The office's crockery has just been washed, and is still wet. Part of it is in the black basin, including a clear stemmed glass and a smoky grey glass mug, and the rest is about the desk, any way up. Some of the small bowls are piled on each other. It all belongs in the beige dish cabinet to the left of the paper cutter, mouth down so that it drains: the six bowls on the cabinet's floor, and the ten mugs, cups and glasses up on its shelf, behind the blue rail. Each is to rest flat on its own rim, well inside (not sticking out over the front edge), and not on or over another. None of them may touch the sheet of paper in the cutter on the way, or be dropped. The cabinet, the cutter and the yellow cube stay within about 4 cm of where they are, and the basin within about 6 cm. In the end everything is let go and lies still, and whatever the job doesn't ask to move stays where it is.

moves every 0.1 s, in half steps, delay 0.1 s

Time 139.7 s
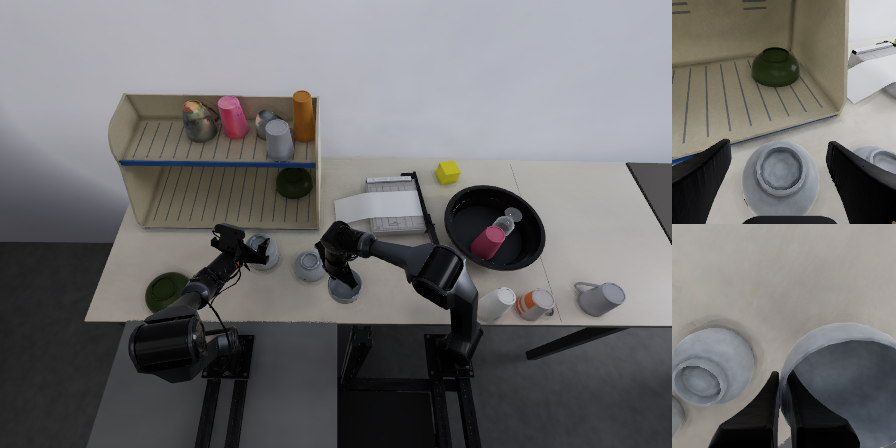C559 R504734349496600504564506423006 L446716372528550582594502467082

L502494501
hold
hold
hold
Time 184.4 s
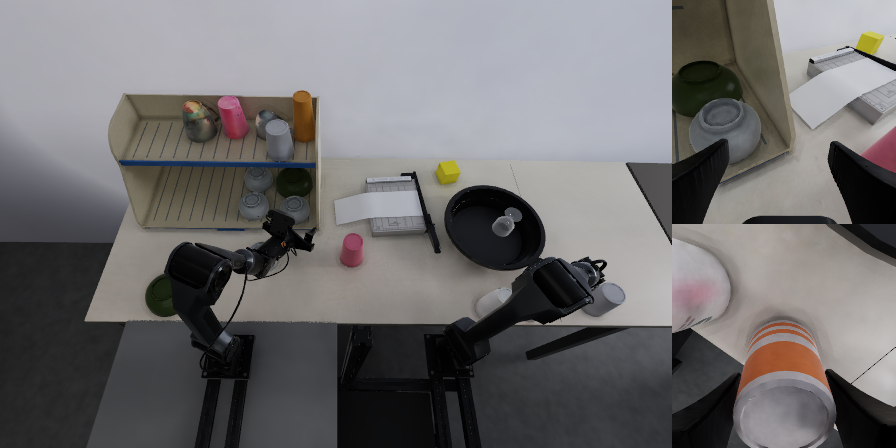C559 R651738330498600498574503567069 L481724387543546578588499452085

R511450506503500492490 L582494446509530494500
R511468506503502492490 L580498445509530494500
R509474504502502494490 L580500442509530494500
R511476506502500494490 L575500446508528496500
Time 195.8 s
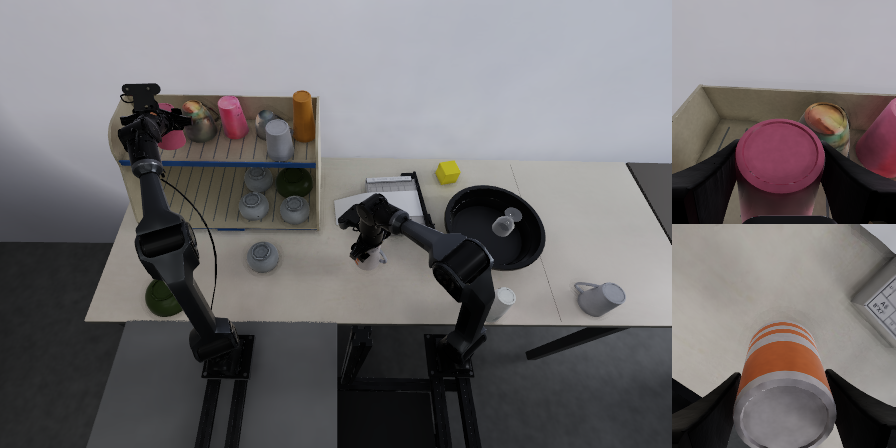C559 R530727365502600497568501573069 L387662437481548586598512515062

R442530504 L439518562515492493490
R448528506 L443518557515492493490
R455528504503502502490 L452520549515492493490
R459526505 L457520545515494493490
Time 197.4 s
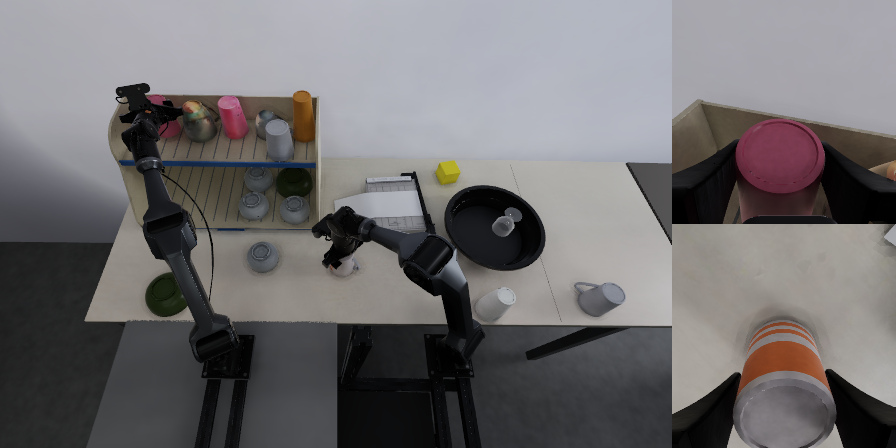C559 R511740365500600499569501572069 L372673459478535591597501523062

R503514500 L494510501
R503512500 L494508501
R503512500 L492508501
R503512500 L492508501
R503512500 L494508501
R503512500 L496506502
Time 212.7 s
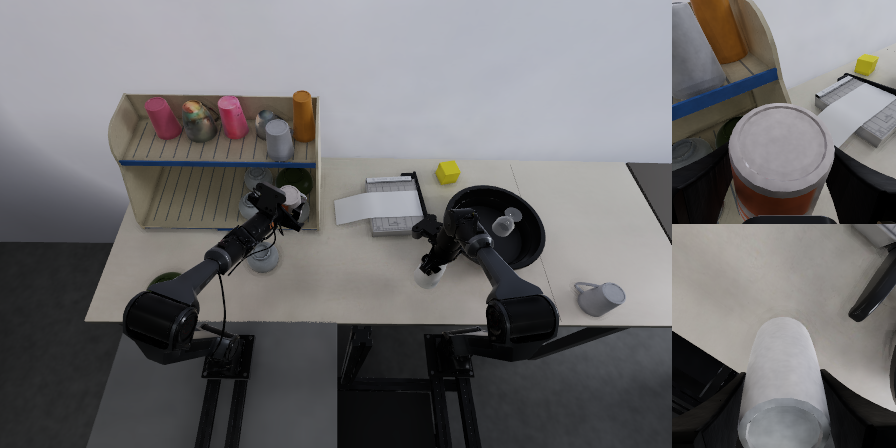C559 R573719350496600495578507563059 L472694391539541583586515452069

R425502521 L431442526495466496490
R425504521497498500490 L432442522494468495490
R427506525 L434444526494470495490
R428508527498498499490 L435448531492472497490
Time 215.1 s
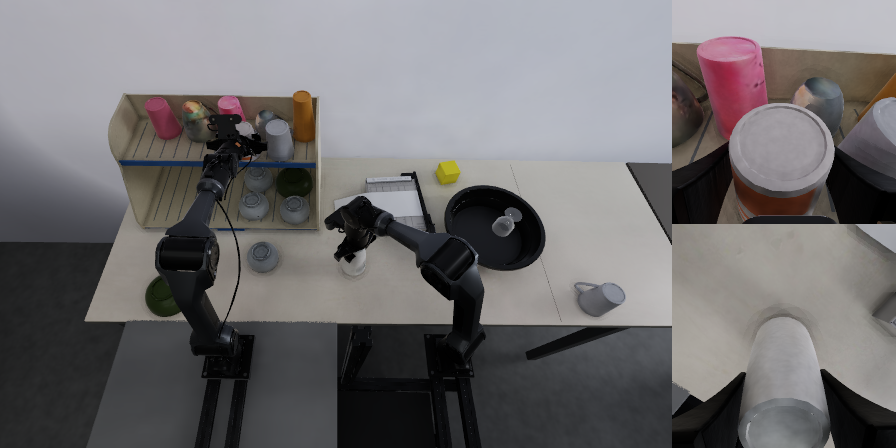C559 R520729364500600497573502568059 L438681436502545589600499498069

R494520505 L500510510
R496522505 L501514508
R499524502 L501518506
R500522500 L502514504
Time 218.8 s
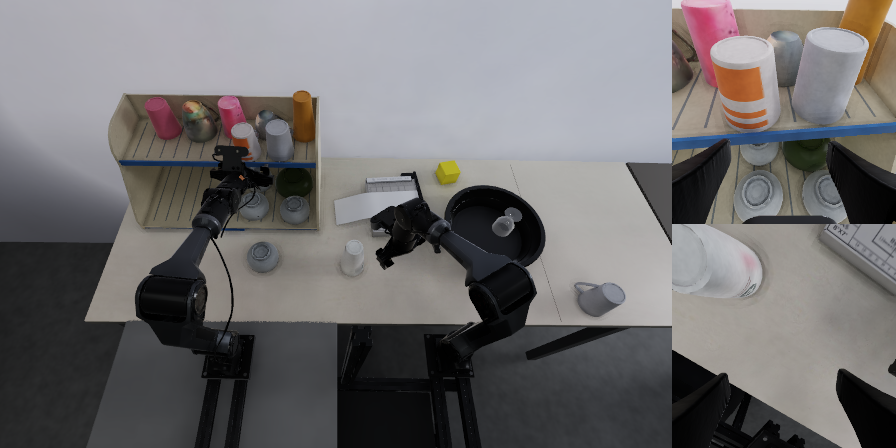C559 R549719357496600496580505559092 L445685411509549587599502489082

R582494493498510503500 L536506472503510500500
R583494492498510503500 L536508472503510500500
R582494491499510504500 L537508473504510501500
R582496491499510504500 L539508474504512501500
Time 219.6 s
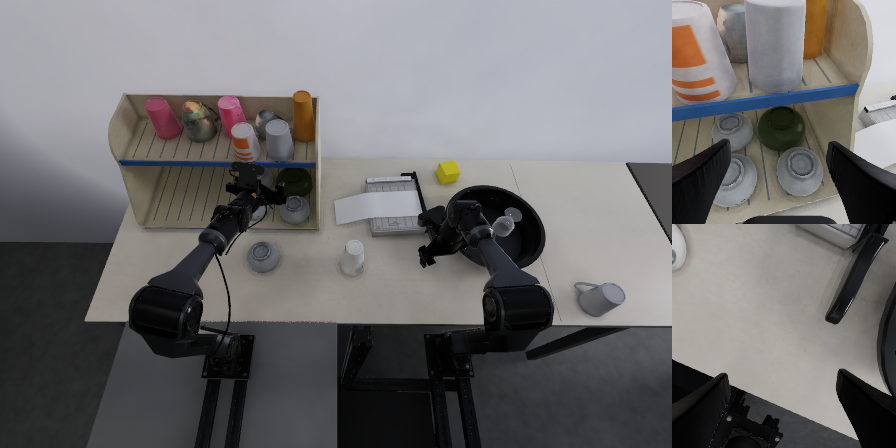C559 R578719356494600498588507546092 L457691401519551584597502477082

R578494485502510504500 L539508477504512498500
R578494485502510504500 L539508477504512498500
R578494485502512504500 L539508477504512498500
R578494485502512504500 L539508477504512498500
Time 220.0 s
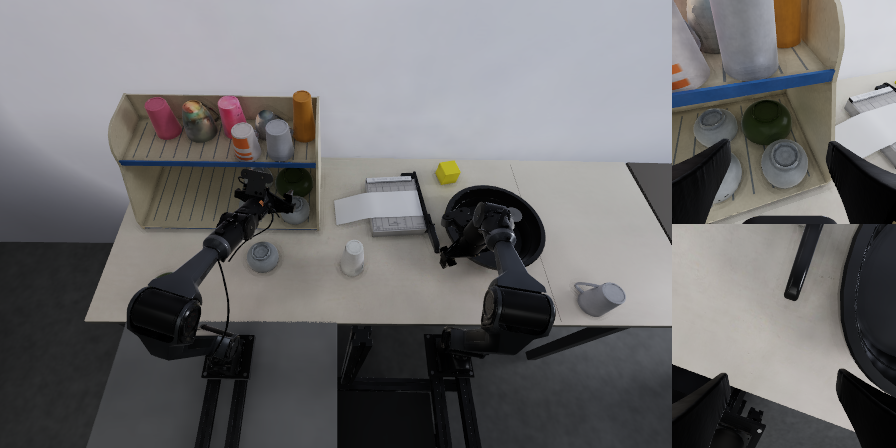C559 R592718355493600500592507540092 L463694397524551582596502471082

R577494487502512504500 L539508477504512498500
R577494490504510505500 L539508477504512498500
R577494490505510504500 L539508477504512498500
R578496488505510504500 L539508474504512498500
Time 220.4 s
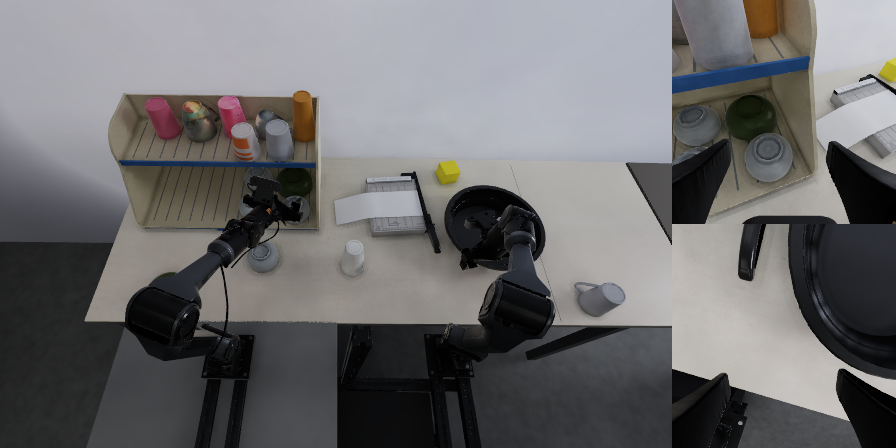C559 R606718353493600503595506532092 L470697393529552581594501465082

R578496488506510505500 L539510474503512500500
R580496489508510503500 L539510474503512500500
R578494488508510503500 L539510474503512500500
R578494488509510502500 L538510476504512498500
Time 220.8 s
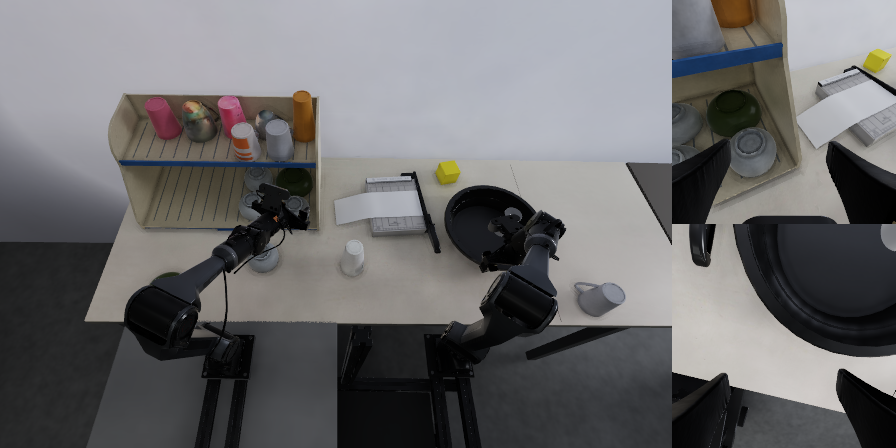C559 R620718350492600505597506525092 L476700389535552578591501459082

R580496487510510503500 L538512476502512497500
R580496487510510503500 L539516477501512498500
R581496488513510502500 L541516475501512498500
R583494489514510501500 L541518475500512500500
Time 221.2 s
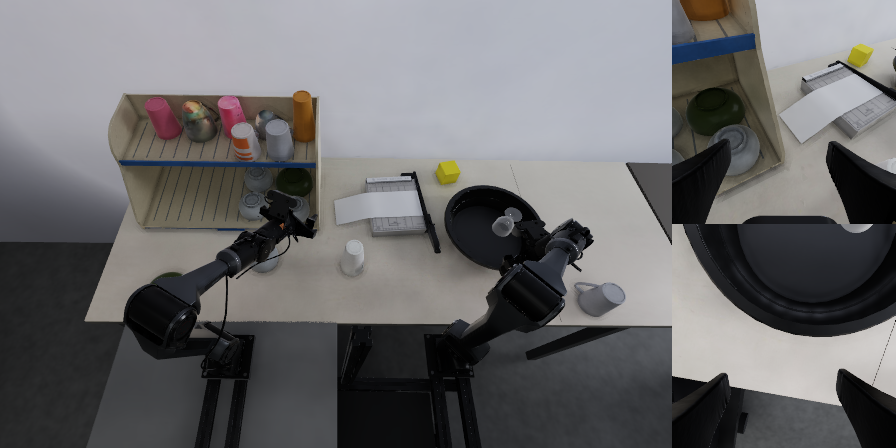C559 R633717347492599510598506519092 L482702385540552576588501453082

R583496489514510501500 L539520474500512500500
R584496490513510500500 L541522475500512500500
R584496490516510499500 L541520475500512500500
R584496490516510499500 L538520476501512498500
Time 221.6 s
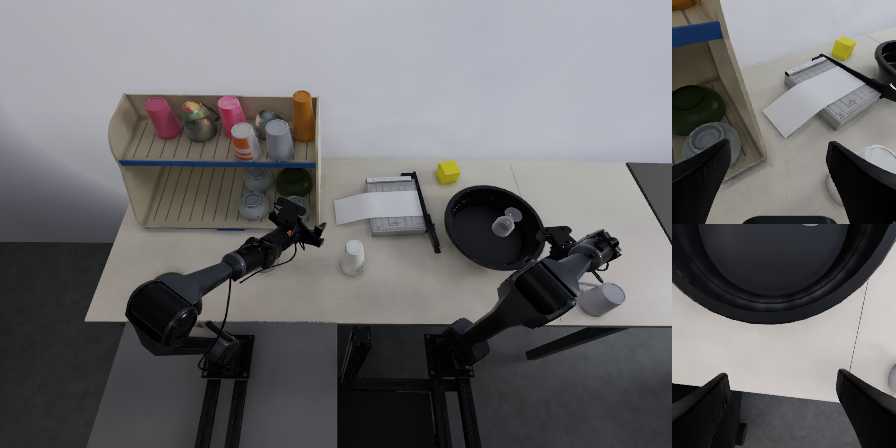C559 R646718344493598516599505512092 L488705380545552572585500447082

R584496490516510499500 L538520476501512498500
R584496490517510497500 L539520474501512498500
R584498487517510497500 L540518473500512500500
R582498486517510497500 L540518473500512500500
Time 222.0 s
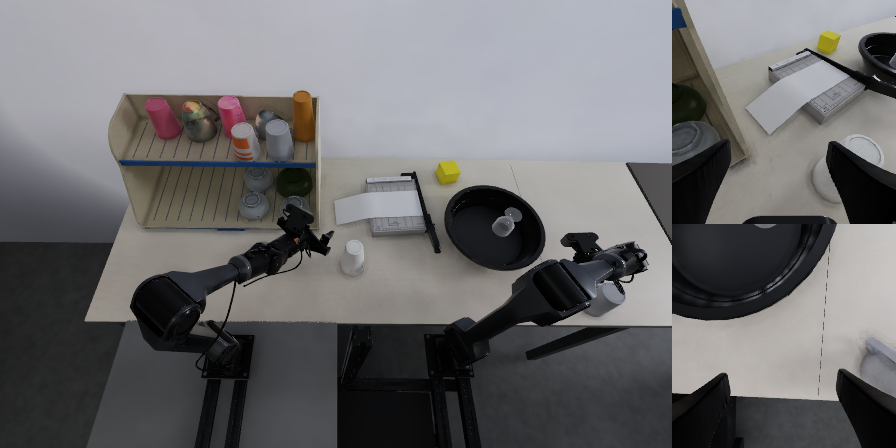C559 R660718342495597523600504506092 L494708376550553569581500441082

R582500486517510497500 L537518473500512500500
R582500486518510499500 L536520472500512500500
R582500483520510497500 L536520472501512498500
R580502482518508496500 L537520470501512498500
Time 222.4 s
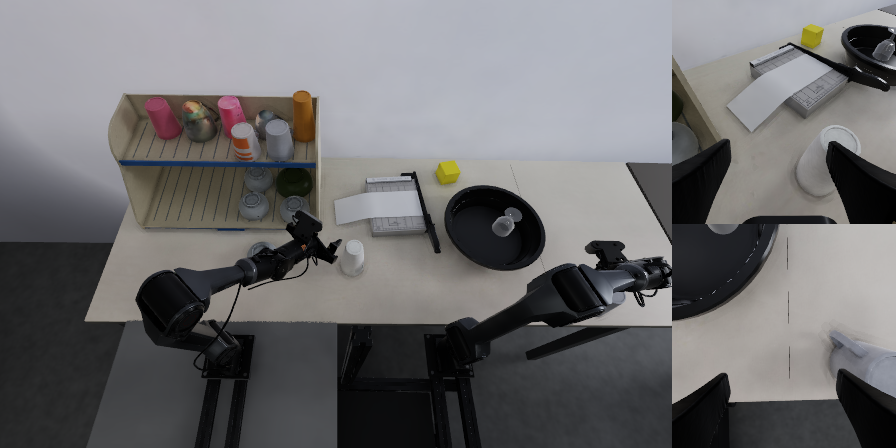C559 R674719339499595531600502499092 L500711371554553565577500436082

R580502479518508496500 L535520469501510498500
R578504478518508496500 L535518469500510500500
R552500486514506498500 L523512479500508500500
R544502488514504498500 L520512483500508500500
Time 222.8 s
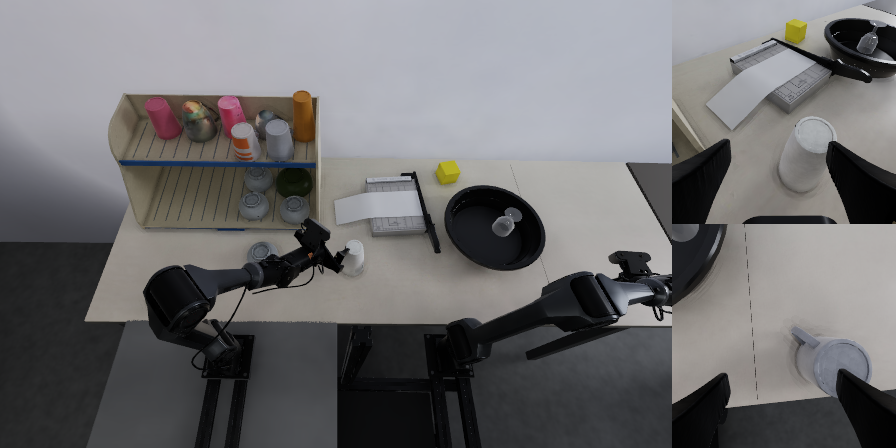C559 R687721335503593537600499493092 L505714367558553562573499432082

R541500488514504498500 L520512483501506498500
R544500488514502498500 L523514479501508498500
R529498491510502500500 L516510485
R522498494508500499500 L514508488
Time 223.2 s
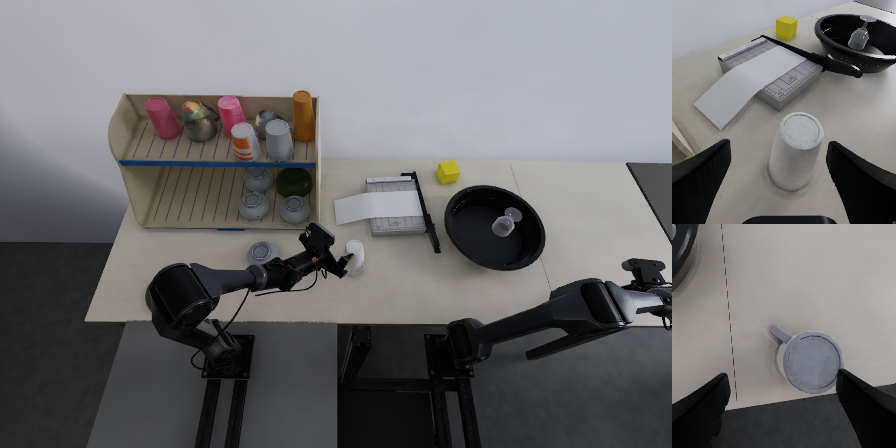C559 R695723332507590543599498489092 L508716364560553559570500429082

R520498497508500499500 L514506488501504498500
R521498495508500499500 L514506488
R518498496508500499500 L510506490502504501500
R515498496508500499500 L509506492
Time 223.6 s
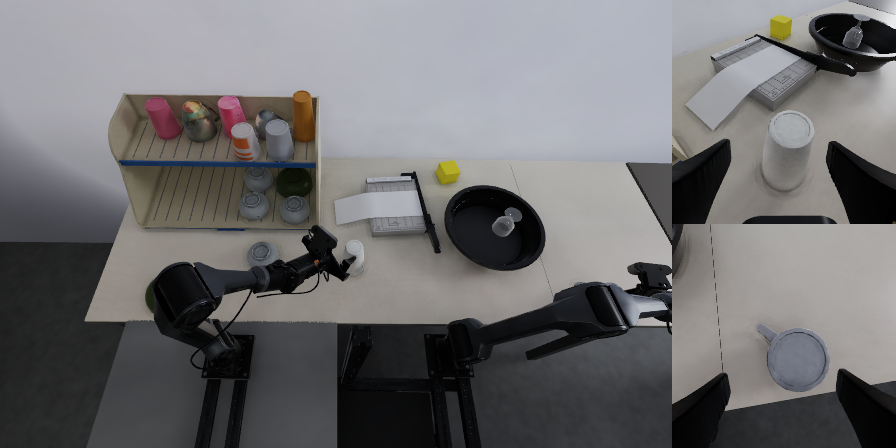C559 R699724331508589544599497487092 L510716362561553558569499428082

R515498496508500499500 L508508493
R517498497508500499500 L509506492500504500500
R515496496508500499500 L509506492
R510494500507500500500 L506504495
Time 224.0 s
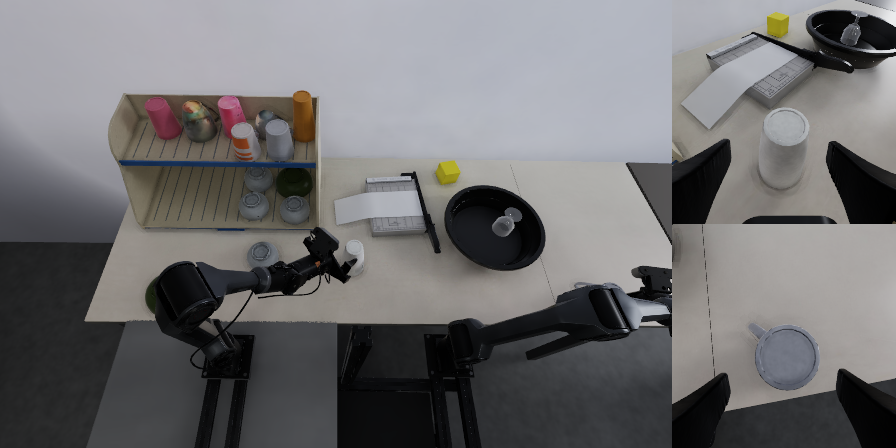C559 R701725330509588546599497486092 L511717361562554558568500427082

R503492502507498500500 L505502496
R500492503 L505502496
R499492504 L502502497
R499492504 L504500498
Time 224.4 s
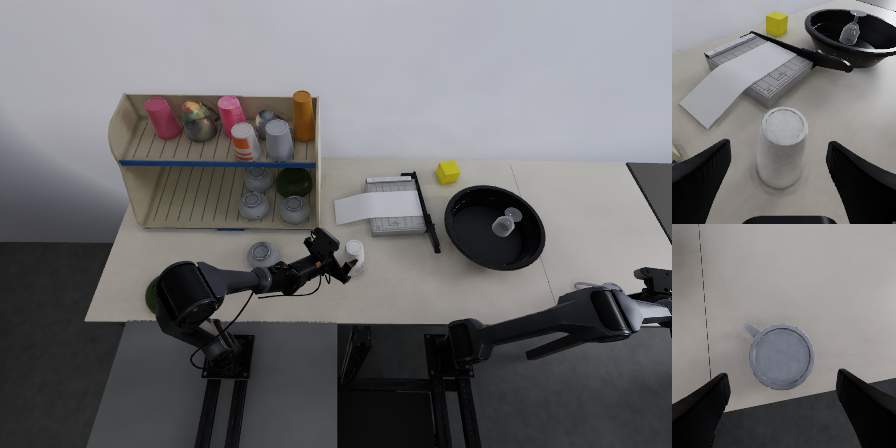C559 R702725329509588547599497485092 L511717361562554557568500427082

R499492502 L502500497
R499492502
R499496502
hold
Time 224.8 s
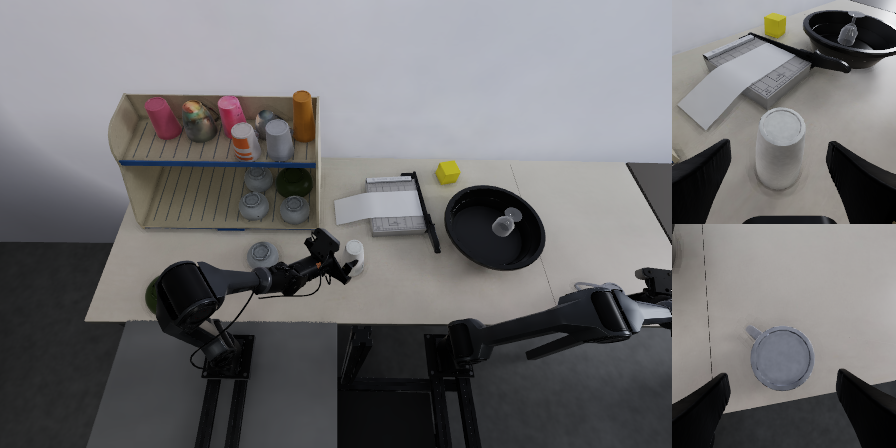C559 R702724329509587549599498486092 L512717361562553557568500426082

hold
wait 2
R501516508 L511510508
R504530518 L523522517
R506546522499498502500 L532528524
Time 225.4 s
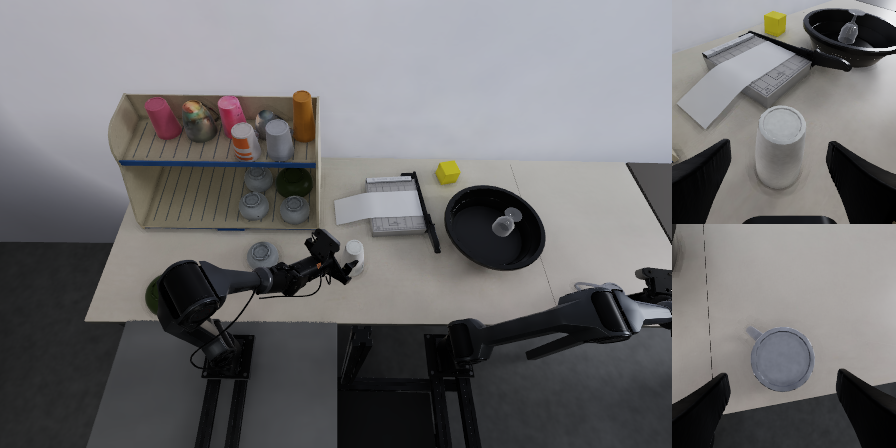C559 R702725330508587549599498486092 L512719361562554557568500426082

R505556526 L539524529
R505554526 L539520529
R505548524 L534518528
R506538519 L529514524
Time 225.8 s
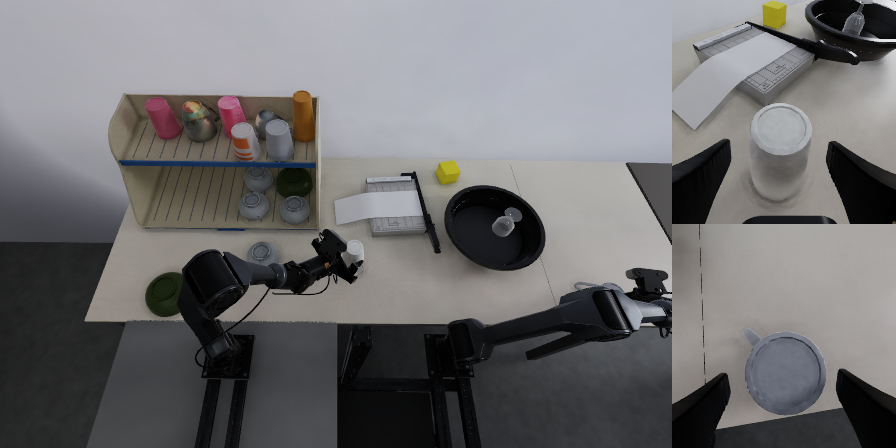C559 R702733333506587549599500488092 L517726364562555556568500426082

R505534516 L525510523
R505528514 L519504521
R503524512 L516502519
R501516508 L511496516
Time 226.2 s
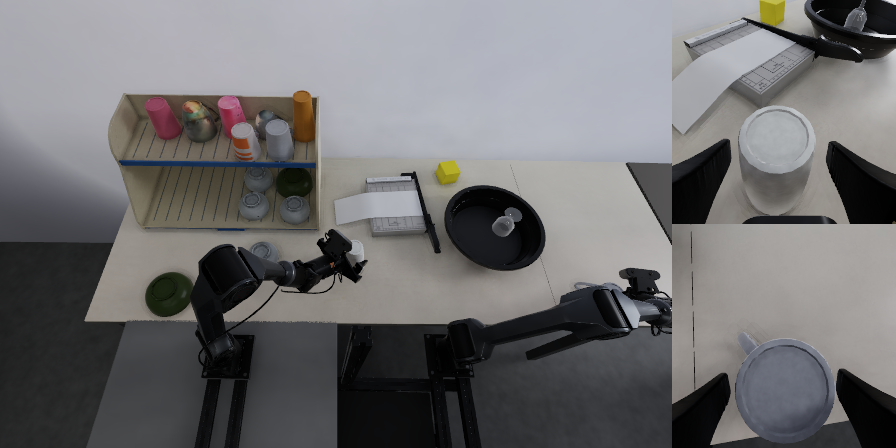C559 R703737335506587549599500488092 L520729366562555556567500426082

R500510507 L506492512
R499506504 L504490511
R499506504 L504488511
R500506503499500502460 L504488511502496497460
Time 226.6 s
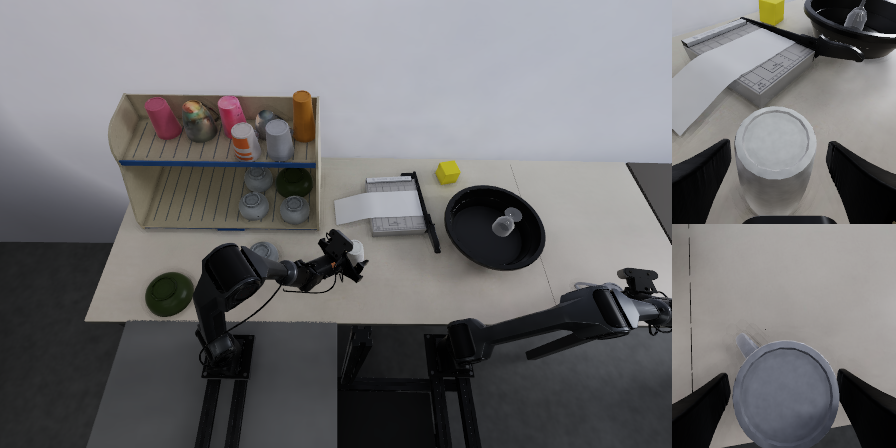C559 R703738336506587549599500488092 L521730367562555556567500426082

R502504504499500502460 L504490511504496498460
R502504504500500500460 L501492508503498500460
R500502503500502500460 L501496506503498500460
R502502501498502499460 L500496503501500498460
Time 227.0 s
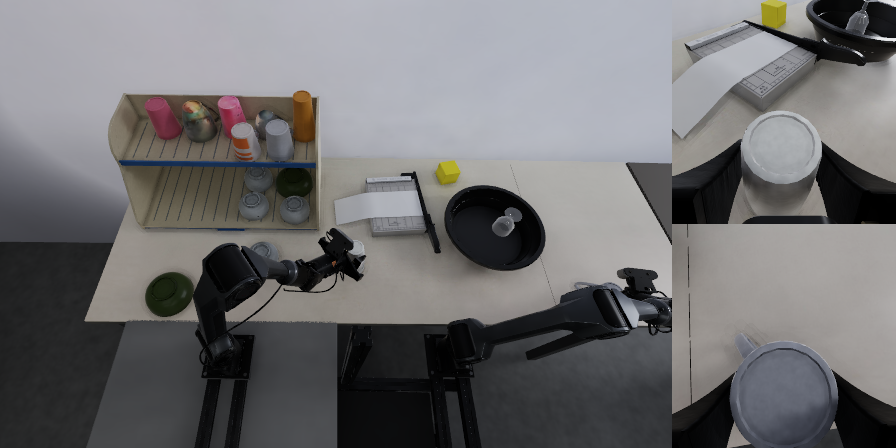C559 R703739336507587549599500488070 L521729368562554557568500426056

R499504502499500502460 L500496503501500498460
L502496501
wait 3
R500482500 L499480502
R498464499500500500490 L499462502
R498442499 L500442500
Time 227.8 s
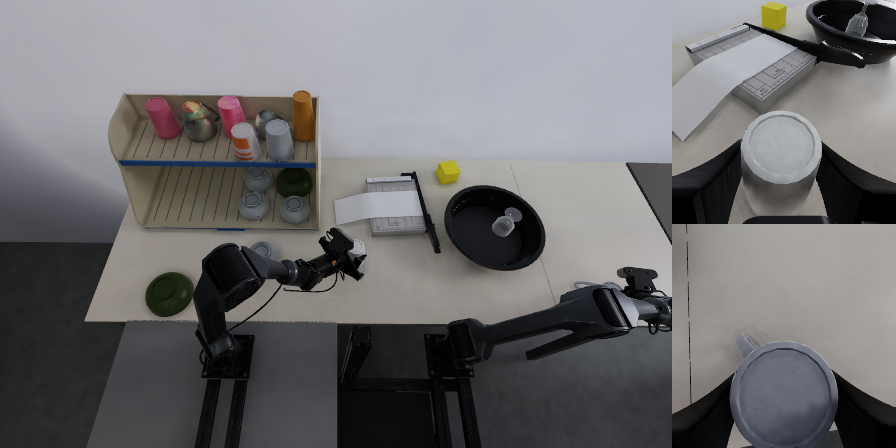C559 R703738336507587549599500487070 L521729368562554557568500426056

R498420496 L498430499501500498490
R501426496 L496452499
R505436496502500491490 L494478498
R507452498502500491490 L495496496
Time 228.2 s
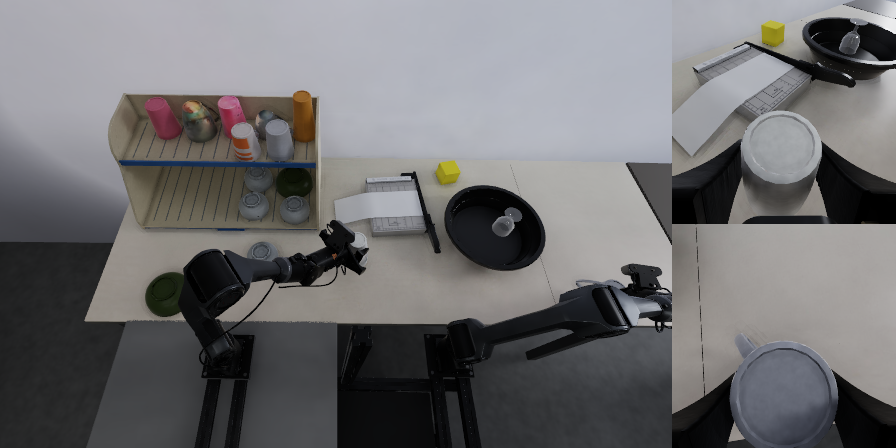C559 R702735336504588548599503487070 L522719368563551558568500426056

R505460496502500491490 L495500496
R505462496503500492490 L495500496
R507462498503500492490 L497500498
R504468498502500494490
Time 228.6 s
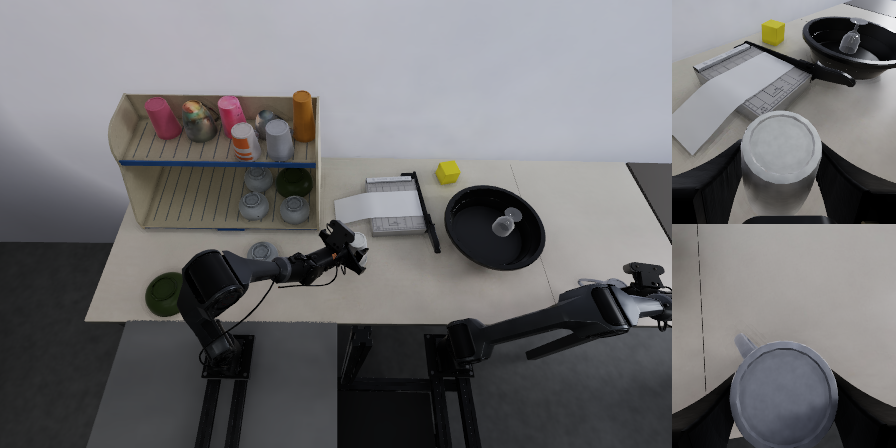C559 R702732336505588548599501487070 L522718368563552558568500426056

R503478500
R503488500
R503496500
hold
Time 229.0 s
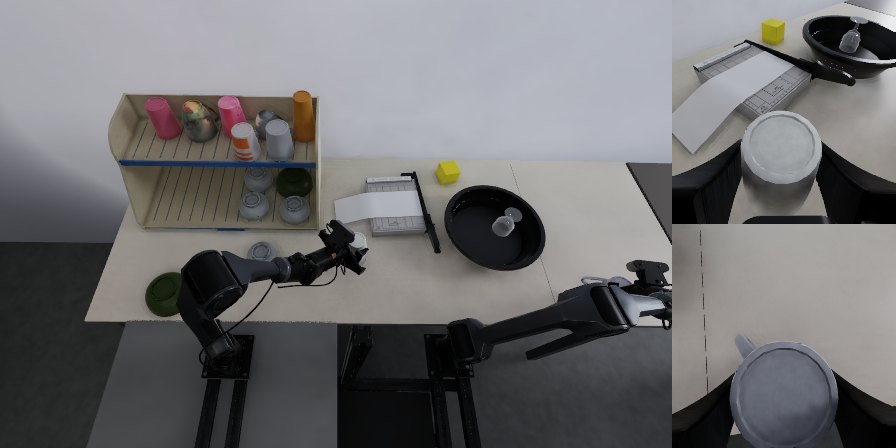C559 R703729336507587548599499488070 L522718368563552557568500426056

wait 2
R484492505500496500490 L483492510497496500490
R463484513497492500490 L467486518496492502490
R442476522496486499490 L449478525493488502490
R430472528494482501490 L440474528490486503490
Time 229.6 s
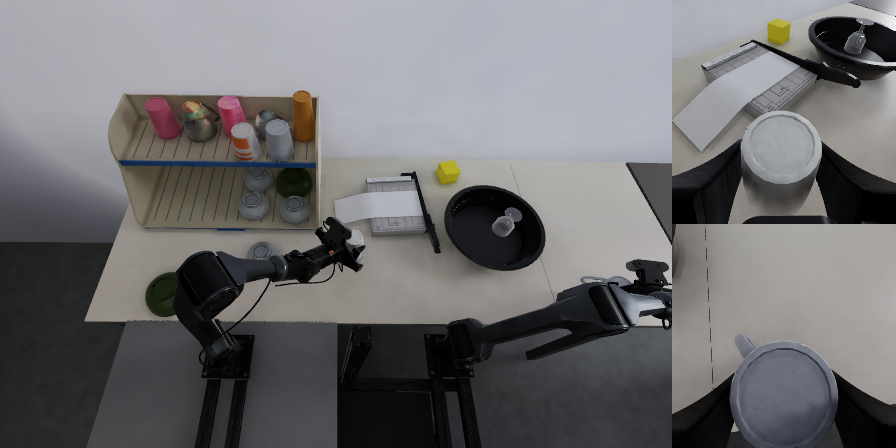C559 R700727337506587548599499489070 L518716370561553559570499428056

R423472533494480501490 L434474528490486503490
R420476531493480500490 L433474527490486503490
R418480527493478500490 L434472526492486504490
R418482524493478500490 L435472524492484504490
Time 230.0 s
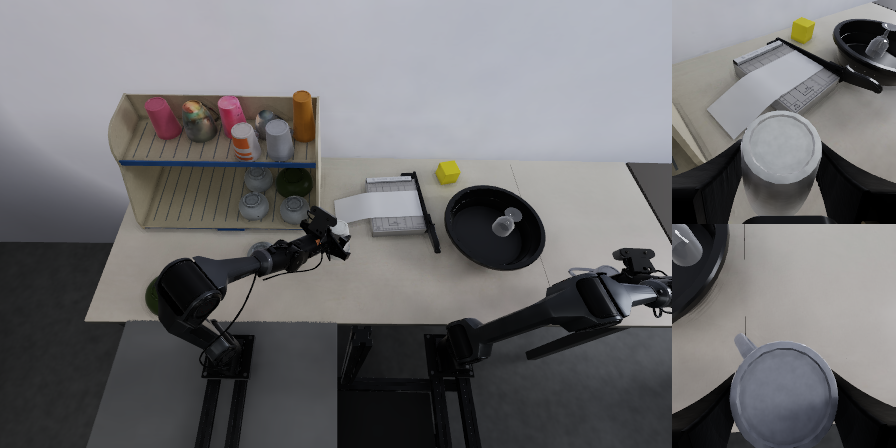C559 R689720342503588547600498498070 L507712375555557561576497435056

R416484523493480500490 L433472523492484504490
R415486521492480501490 L433472523492484504490
R413488520492478501490 L432470522492484504490
R414492519492478501490 L432470522492484504490
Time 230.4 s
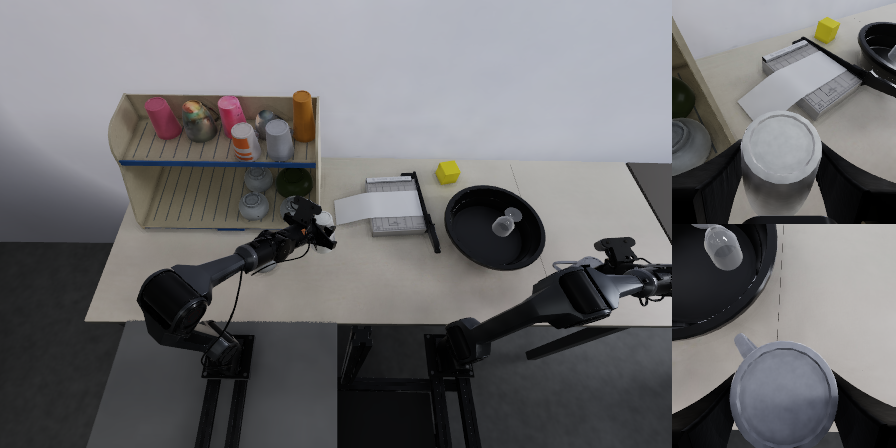C559 R676715346499589546600497508070 L496707379548561563582496443056

R413494517493478500490 L432470522492484504490
R411496516494478501490 L432470522493484502490
R411498516494478501490 L433470520493482502490
R411500516492478501490 L433470520493482502490
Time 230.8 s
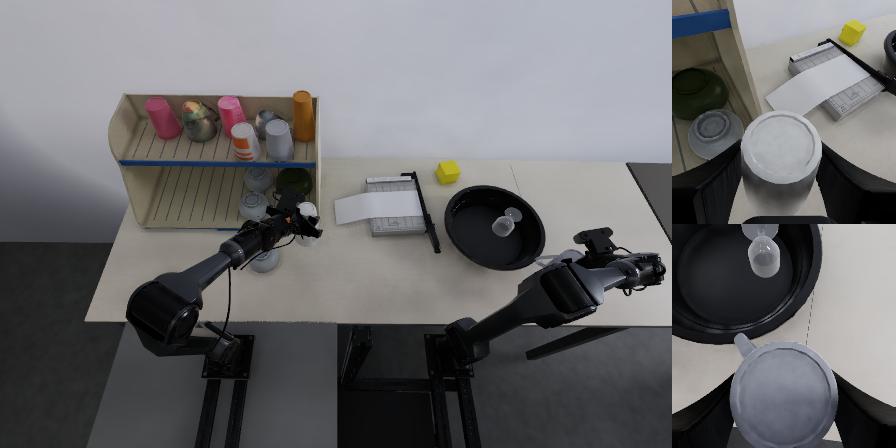C559 R662712349494590544598497519070 L484702383540564565587495451056

R411504516492478501490 L433468520492482504490
R411506516493478502490 L432468522492482504490
R411508516493478502490 L432468522492482504490
R411508516493478502490 L431470523492482504490
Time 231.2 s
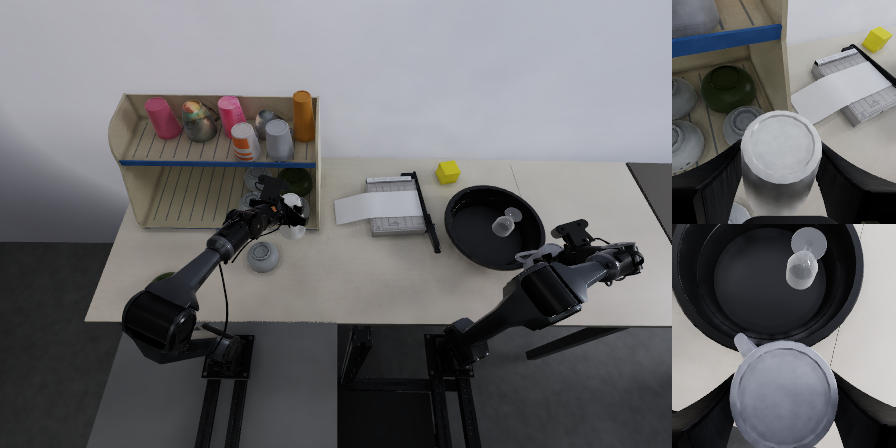C559 R650710352491590542596497529070 L474697386533567566591495460056

R411508516493478502490 L429472522492482504490
R412510515493478502490 L429472522494482505490
R412512515493478502490 L430474520494480505490
R412514515492478504490 L430476520494482505490
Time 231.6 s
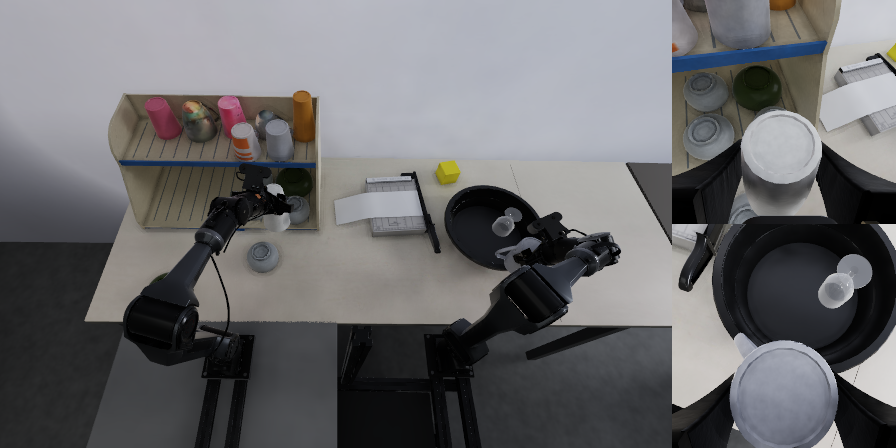C559 R634709356485591539591497542070 L461691390524570567596495471056

R414514516492480504490 L427478521492480504490
R415514514493480502490 L427478521490480503490
R415516514495480504490 L429480519490480503490
R415518514495480504490 L428480517492482504490
